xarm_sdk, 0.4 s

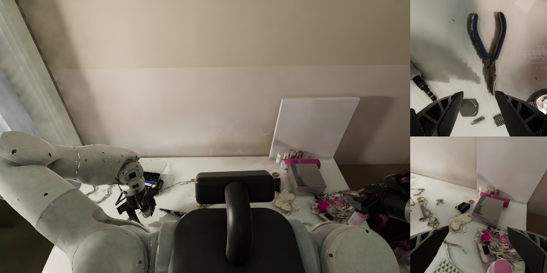R 252 -405 245, 76 30 -58, 38 -93 1, 80. L 313 277 37, -12 -6 -99, -56 83 2, 43. Camera -191 43 876, 75 1 -67, -1 -100 -1
right.set_servo_cartesian([252.3, -404.6, 245.4, 179.4, -54.6, 22.5])
right.set_gripper_position(850)
left.set_servo_cartesian([312.7, 277.4, 37.4, 179.1, -7.5, -145.5])
left.set_gripper_position(459)

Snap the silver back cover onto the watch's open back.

left.set_servo_cartesian([326.3, 278.6, 36.9, 179.3, -4.8, -146.3])
left.set_gripper_position(467)
